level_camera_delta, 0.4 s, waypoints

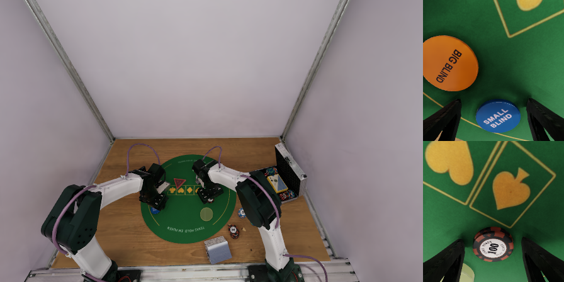R 4 802 375, 1 100 -1, 85 0 53, 57. L -254 801 344, 2 100 3, 91 0 -41, 66. Camera 817, 1 72 69, 100 -1 0

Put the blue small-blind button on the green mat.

R499503501500500500501 L498499491496500501501
